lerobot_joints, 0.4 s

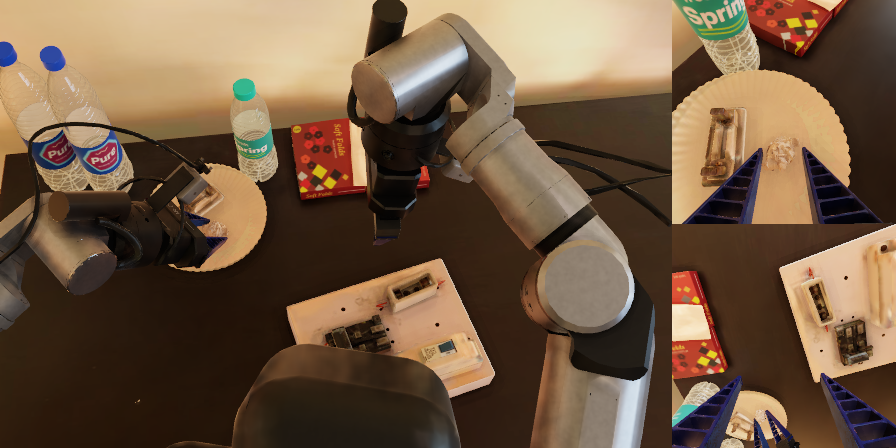R joints -120 -34 77 -50 -113 99 38, 442 -22 175, 0 3 -100, -98 -17 0, 79. L joints -26 74 -13 -115 78 55 92, 459 223 40, 55 -45 -71, -63 -77 0, 41. Camera -41 -34 994, 49 7 -87, 14 -99 0
{"right_j1.pos": -120.4, "right_j2.pos": -33.8, "right_j3.pos": 76.9, "right_j4.pos": -49.9, "right_j5.pos": -113.2, "right_j6.pos": 98.6, "right_j7.pos": 37.8, "right_grip.pos": 77, "left_j1.pos": -26.0, "left_j2.pos": 74.1, "left_j3.pos": -13.1, "left_j4.pos": -115.3, "left_j5.pos": 77.7, "left_j6.pos": 55.3, "left_j7.pos": 91.5, "left_grip.pos": 40}

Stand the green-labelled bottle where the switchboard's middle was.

{"right_j1.pos": -118.9, "right_j2.pos": -39.5, "right_j3.pos": 76.1, "right_j4.pos": -64.9, "right_j5.pos": -114.2, "right_j6.pos": 95.4, "right_j7.pos": 44.3, "right_grip.pos": 77, "left_j1.pos": -30.7, "left_j2.pos": 77.5, "left_j3.pos": -9.9, "left_j4.pos": -115.7, "left_j5.pos": 83.1, "left_j6.pos": 60.1, "left_j7.pos": 89.7, "left_grip.pos": 45}
